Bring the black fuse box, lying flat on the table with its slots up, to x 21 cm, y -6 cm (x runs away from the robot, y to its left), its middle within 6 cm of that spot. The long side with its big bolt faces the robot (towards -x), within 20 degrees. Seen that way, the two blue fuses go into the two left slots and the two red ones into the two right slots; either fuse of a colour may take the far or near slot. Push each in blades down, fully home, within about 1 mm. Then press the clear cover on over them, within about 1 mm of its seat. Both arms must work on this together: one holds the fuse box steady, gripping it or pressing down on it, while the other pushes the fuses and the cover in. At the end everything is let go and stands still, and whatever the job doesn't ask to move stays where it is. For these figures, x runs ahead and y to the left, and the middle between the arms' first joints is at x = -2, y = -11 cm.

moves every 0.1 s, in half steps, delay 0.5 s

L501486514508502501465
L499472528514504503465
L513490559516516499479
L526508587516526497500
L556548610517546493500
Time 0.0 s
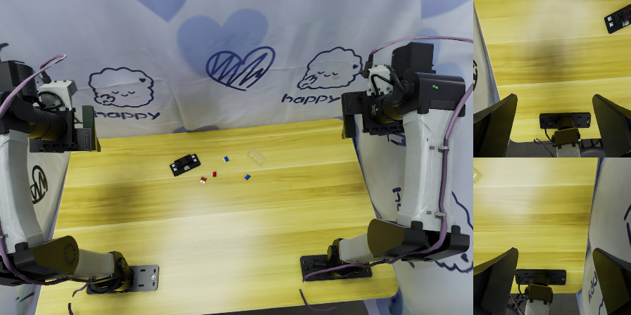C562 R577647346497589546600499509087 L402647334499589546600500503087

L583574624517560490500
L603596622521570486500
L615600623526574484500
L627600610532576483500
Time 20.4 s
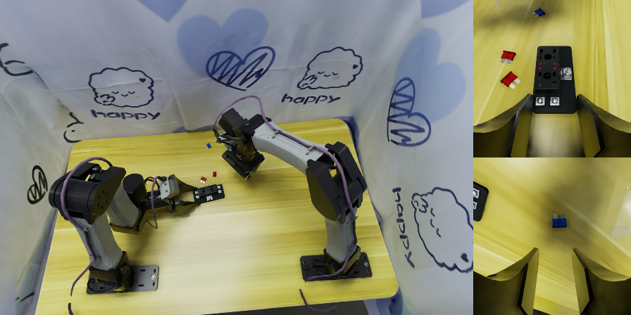C562 R507708345487599510569502572038 L467715328595515527527502404050

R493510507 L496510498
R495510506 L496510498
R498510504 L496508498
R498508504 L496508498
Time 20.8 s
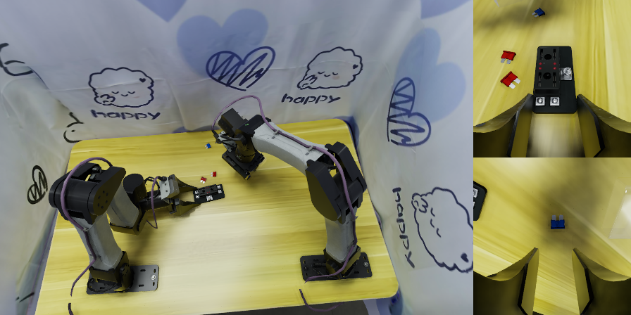C562 R507708345487599511567501574038 L467715328595515527527502404050

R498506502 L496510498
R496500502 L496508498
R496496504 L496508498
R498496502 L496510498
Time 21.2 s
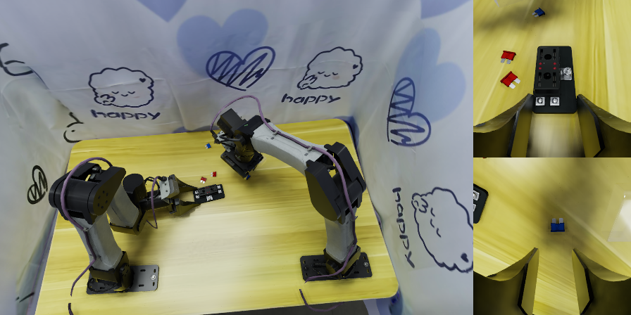C562 R507708346487598512566500575038 L467715328595515527527502404050

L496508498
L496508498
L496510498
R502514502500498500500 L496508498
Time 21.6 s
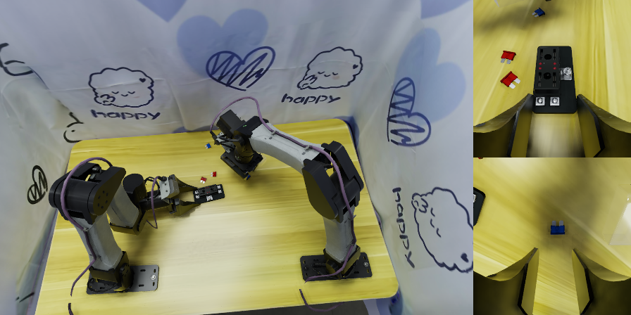C562 R506709346487599512566500575038 L467715328595515527527502404050

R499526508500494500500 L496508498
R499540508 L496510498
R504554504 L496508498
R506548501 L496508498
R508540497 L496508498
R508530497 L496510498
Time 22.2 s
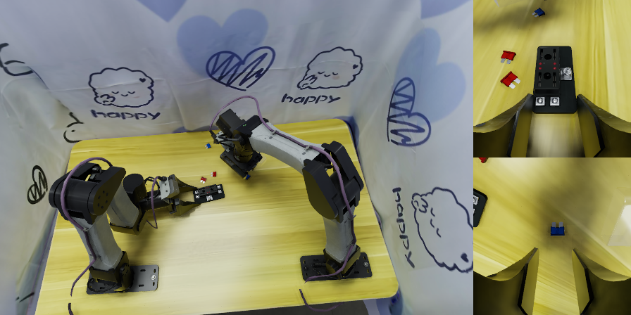C562 R506709347487598512566499575038 L467715328595515527527502404050

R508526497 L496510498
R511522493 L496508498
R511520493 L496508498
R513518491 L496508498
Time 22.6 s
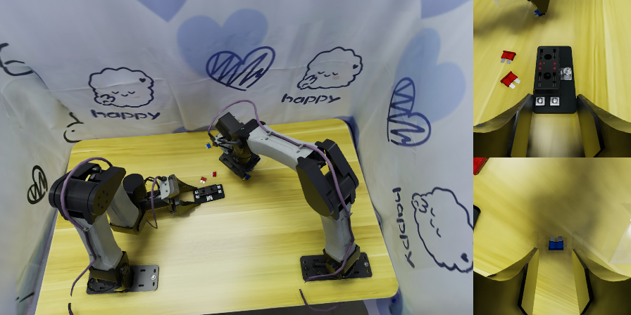C562 R505715348486598513564499577038 L467715328595515527527502404050

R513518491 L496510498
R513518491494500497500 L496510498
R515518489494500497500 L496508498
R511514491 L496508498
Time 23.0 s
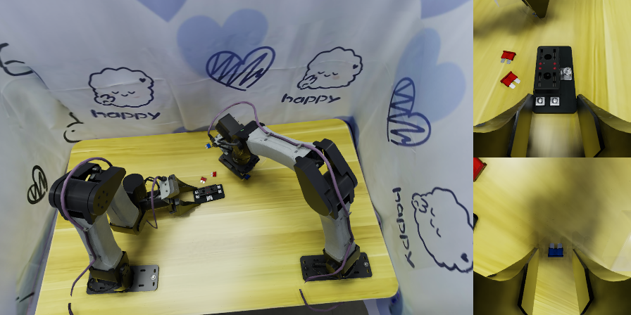C562 R504716349485598514564499577038 L467715328595515527527502404050

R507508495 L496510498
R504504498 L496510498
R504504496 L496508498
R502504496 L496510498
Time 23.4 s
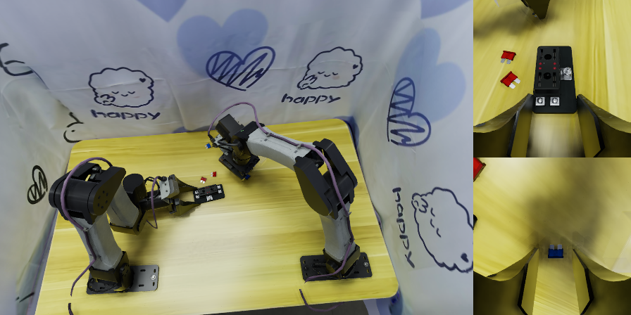C562 R505717348486598513564499577038 L467715328595515527527502404050

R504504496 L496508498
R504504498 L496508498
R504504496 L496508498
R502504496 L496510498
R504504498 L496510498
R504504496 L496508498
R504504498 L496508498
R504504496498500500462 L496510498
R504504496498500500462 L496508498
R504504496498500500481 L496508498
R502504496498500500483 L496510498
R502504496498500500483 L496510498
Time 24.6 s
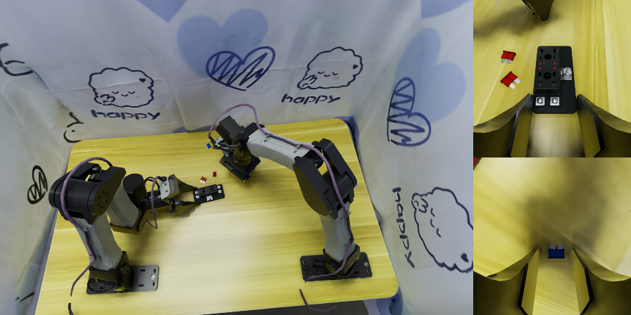C562 R505718348486598512564499577038 L467715328595515527527502404050

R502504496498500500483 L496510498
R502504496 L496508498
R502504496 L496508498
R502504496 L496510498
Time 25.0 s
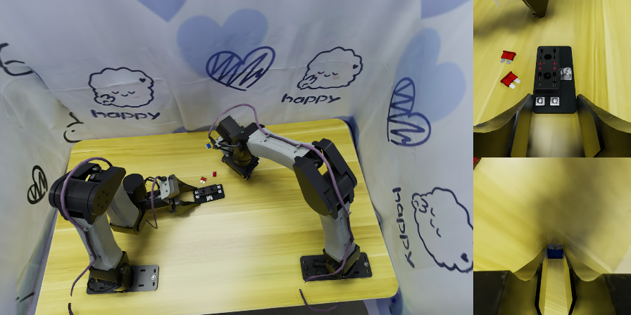C562 R505718348486598513563499577018 L467715328595515527527502404050

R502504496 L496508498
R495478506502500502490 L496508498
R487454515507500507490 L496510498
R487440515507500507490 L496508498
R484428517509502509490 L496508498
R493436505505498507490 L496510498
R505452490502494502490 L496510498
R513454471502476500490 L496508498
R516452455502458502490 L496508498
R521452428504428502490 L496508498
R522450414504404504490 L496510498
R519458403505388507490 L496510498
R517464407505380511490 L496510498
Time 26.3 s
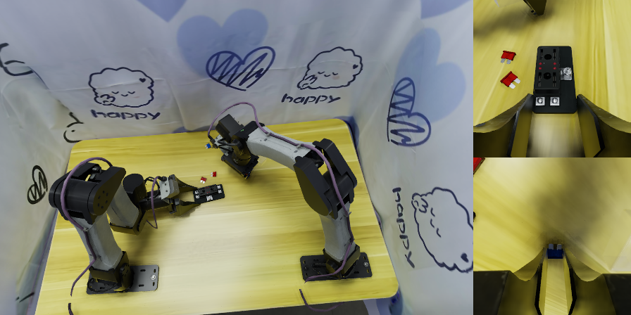C562 R505717348487598512562499579018 L467715328595515527527502404050

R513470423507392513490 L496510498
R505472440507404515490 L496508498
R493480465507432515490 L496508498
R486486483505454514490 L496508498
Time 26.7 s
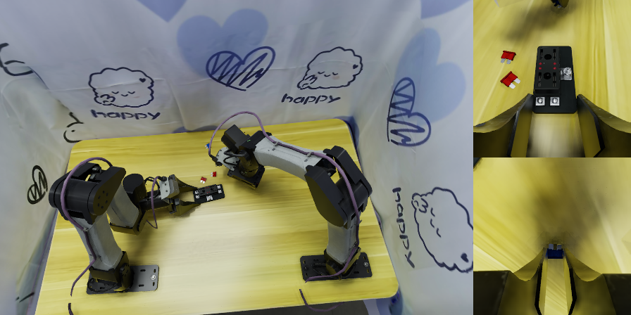C562 R512716336487599505534499594018 L467715328595515527527502404050

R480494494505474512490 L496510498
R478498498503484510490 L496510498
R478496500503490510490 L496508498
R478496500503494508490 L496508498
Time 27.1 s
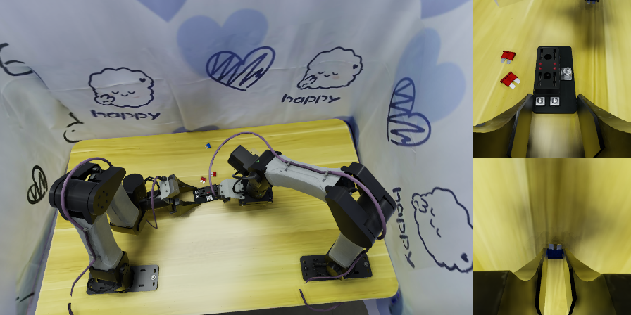C562 R518716323486599496484501599018 L467715328595515527527502404050

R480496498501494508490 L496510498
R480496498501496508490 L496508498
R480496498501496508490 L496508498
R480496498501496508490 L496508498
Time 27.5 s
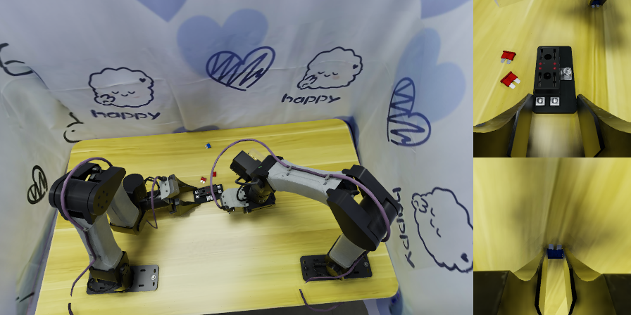C562 R519718321486599494471501596018 L467715328595515527527502404050

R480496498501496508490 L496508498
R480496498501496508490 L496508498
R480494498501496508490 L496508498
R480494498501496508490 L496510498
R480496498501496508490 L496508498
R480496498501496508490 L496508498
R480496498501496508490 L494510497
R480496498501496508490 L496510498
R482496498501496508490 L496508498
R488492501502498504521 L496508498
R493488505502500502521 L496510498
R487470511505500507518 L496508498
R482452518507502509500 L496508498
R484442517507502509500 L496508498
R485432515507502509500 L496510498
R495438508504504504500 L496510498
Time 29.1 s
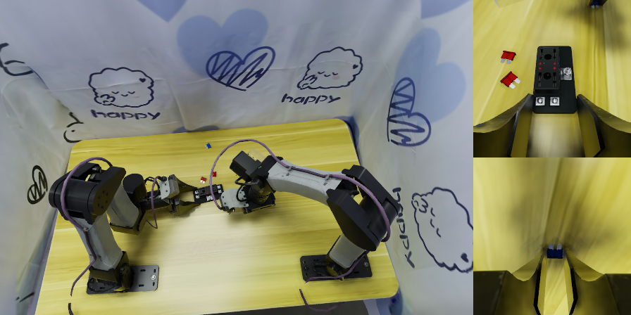C562 R519718321485599495469501595028 L467715328595515527527502404050

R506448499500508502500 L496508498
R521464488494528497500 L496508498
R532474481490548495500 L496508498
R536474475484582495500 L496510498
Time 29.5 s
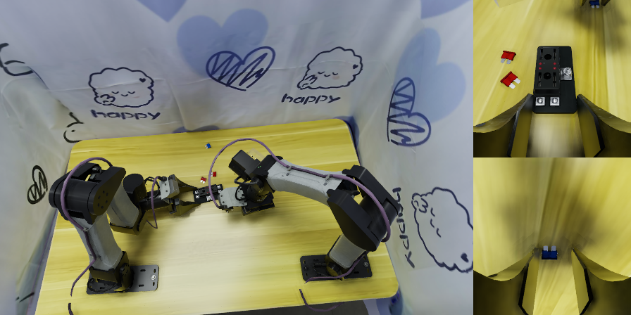C562 R517717322483598496469498595037 L467715328595515527527502404050

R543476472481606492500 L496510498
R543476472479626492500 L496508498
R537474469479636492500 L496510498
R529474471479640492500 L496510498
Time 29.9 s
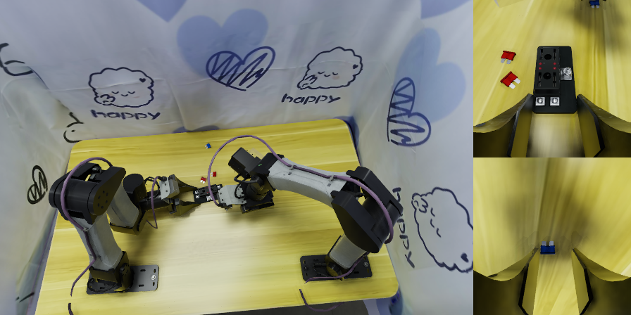C562 R517714322483598497473498596037 L467715328595515527527502404050

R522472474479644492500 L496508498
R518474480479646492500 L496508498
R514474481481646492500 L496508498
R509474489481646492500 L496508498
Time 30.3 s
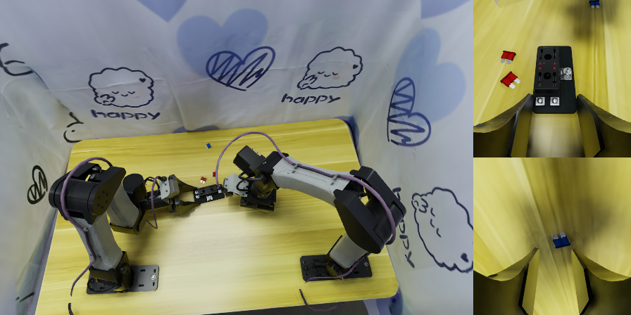C562 R521715320484599497518506598037 L467715328595515527527502404050

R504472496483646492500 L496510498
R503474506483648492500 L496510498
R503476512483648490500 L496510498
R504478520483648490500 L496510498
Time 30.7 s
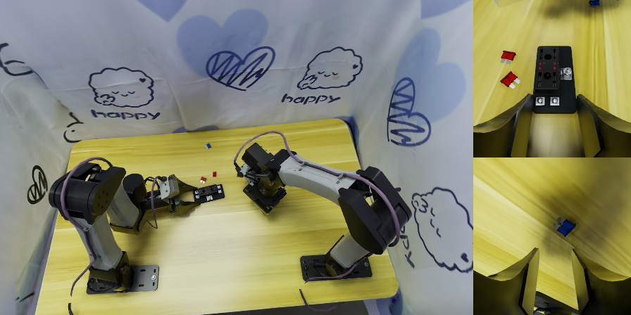C562 R523715316484599497574514565037 L467715328595515527527502404050

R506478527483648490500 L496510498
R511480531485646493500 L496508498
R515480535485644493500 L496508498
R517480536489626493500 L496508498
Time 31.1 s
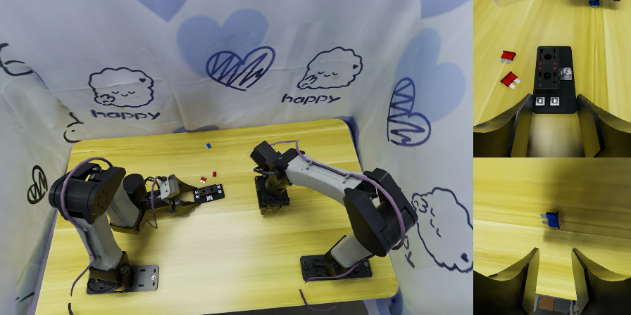C562 R523714315485599497599515503037 L467715328595515527527502404050

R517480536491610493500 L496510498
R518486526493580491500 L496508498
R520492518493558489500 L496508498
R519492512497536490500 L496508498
